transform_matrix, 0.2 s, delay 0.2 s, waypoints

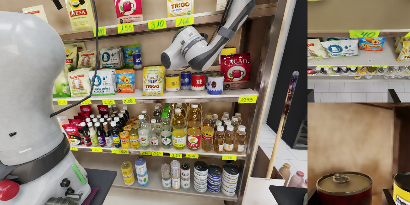R 679 -162 174, 77 -64 1, -64 -77 -2, 79. L 325 362 388, 46 -1 -89, 0 -100 1, 88. Camera -195 -13 242, 90 21 -38, 18 -98 -10
right matrix: -0.017 -0.636 0.771 0.679 -0.010 -0.771 -0.636 -0.162 1.000 -0.018 0.007 0.174; gripper: 0.079
left matrix: 0.888 -0.002 0.460 0.325 0.003 -1.000 -0.009 0.362 0.460 0.009 -0.888 0.388; gripper: 0.088

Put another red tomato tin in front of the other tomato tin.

right matrix: -0.003 -0.622 0.783 0.690 0.000 -0.783 -0.622 -0.164 1.000 -0.002 0.003 0.171
left matrix: 0.888 -0.002 0.460 0.325 0.003 -1.000 -0.009 0.362 0.460 0.010 -0.888 0.388
